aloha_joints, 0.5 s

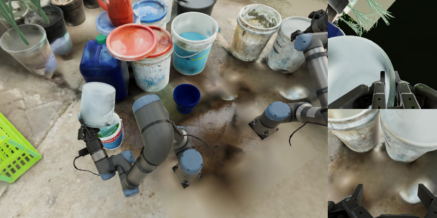R joints -114 -53 -112 -77 83 15, 240 -590 436, 37 -30 -88, -65 -76 -2, 87. L joints -9 -111 -133 -39 -30 -30, 429 696 335, 87 -2 49, -34 71 62, 15. Camera -205 583 1249, 46 -26 -85, -50 -87 0
[-0.157, -1.944, -2.313, -0.682, -0.530, -0.528, 0.17, -1.983, -0.930, -1.949, -1.348, 1.447, 0.261, 0.99]

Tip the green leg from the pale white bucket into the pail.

[-0.160, -1.984, -2.317, -0.680, -0.576, -0.542, 0.00, -1.983, -0.930, -1.949, -1.348, 1.447, 0.261, 0.99]
